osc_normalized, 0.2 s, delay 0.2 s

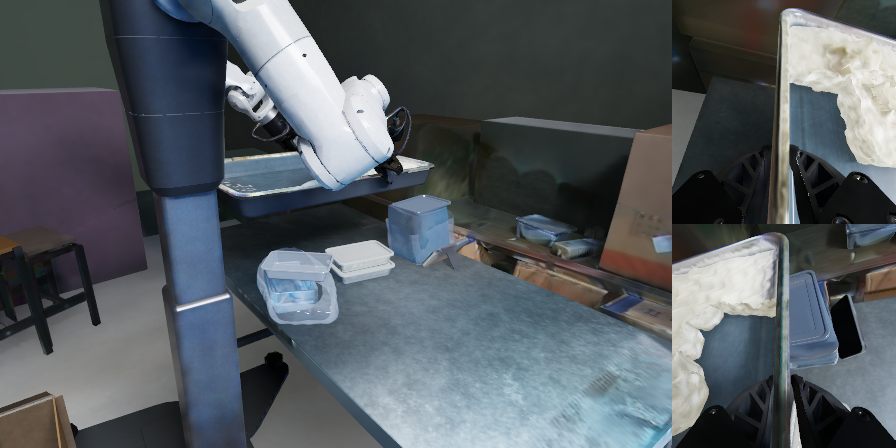R 472 -17 233, 57 26 -78, 2 -96 -30, 13. L 452 349 237, 63 -19 -76, 2 -97 26, 13. Camera -246 -808 504, 55 76 -34, 81 -58 0

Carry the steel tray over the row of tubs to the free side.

[0.003, -0.295, 0.000, 0.000, 0.000, 0.000, 1.00, -0.002, -0.293, -0.002, 0.000, 0.000, 0.000, 1.00]
